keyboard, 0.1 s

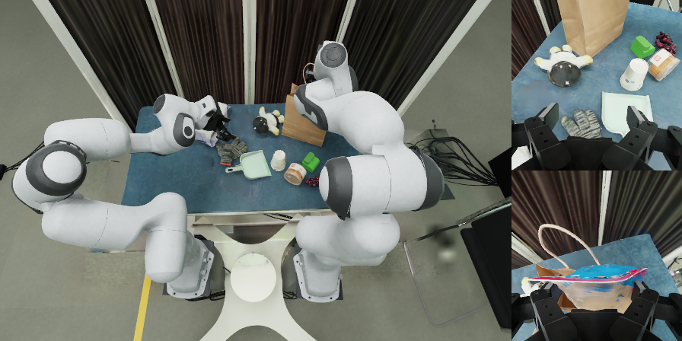R 262 799 795, 15 83 54, 97 -1 -26, 74. L -95 941 673, 64 73 24, 35 -1 -94, 80. Camera 1159, 1 89 46, 100 -1 0

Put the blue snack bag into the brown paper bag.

R> d1 f12 w1 x1 L> x1
